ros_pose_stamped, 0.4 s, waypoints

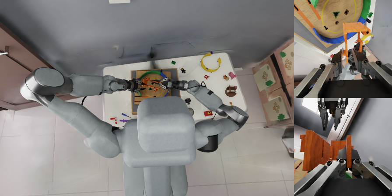R 418 -6 266, 19 98 9, 87 -21 45, 5. L 371 45 288, 19 -70 -69, 86 -21 46, 22. Camera -43 50 1316, 31 -1 -95, -5 -100 0
right_pose: {position: {x: 0.4178, y: -0.0064, z: 0.2661}, orientation: {x: -0.405, y: -0.538, z: -0.665, w: 0.324}}
right_gripper: {position: 0.0054}
left_pose: {position: {x: 0.3705, y: 0.0446, z: 0.2878}, orientation: {x: 0.770, y: 0.502, z: -0.122, w: 0.376}}
left_gripper: {position: 0.0220}

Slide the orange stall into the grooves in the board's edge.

right_gripper: {position: 0.0000}
left_pose: {position: {x: 0.3734, y: 0.0328, z: 0.2761}, orientation: {x: 0.769, y: 0.503, z: -0.122, w: 0.375}}
left_gripper: {position: 0.0231}
